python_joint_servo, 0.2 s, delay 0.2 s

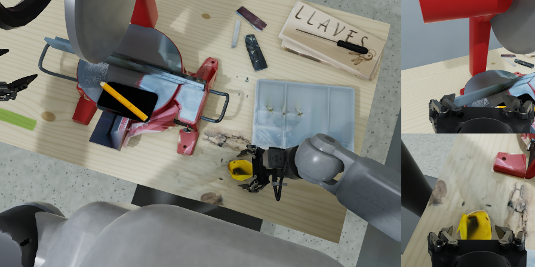R joints 5 27 -76 119 20 -24 -42, 245 -89 12, -14 43 -89, 95 32 0, 82. L joints 134 -48 -112 -123 -52 35 50, 295 442 307, 74 -34 -59, -40 -92 2, 89. Camera 122 -10 1020, 19 6 -98, 29 -96 0
right.servo_j([0.080, 0.474, -1.323, 2.076, 0.341, -0.427, -0.731])
right.gripper.move(0.082)
left.servo_j([2.337, -0.837, -1.960, -2.142, -0.908, 0.619, 0.872])
left.gripper.move(0.089)

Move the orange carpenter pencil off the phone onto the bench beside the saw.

right.servo_j([0.139, 0.432, -1.294, 2.144, 0.370, -0.468, -0.789])
right.gripper.move(0.078)
